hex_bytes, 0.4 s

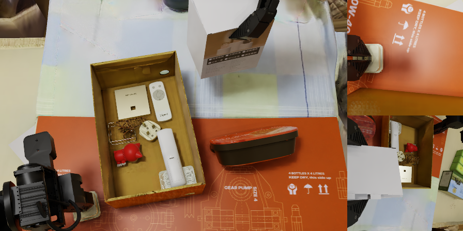R 86 566 414, -49 86 -13, -24 1 97, 80. L -226 802 103, 0 100 0, 97 0 26, 6. Camera 851, -3 93 36, 100 3 0

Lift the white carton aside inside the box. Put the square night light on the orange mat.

7FB7FE806800800800A0380E8087AF8037F9800945
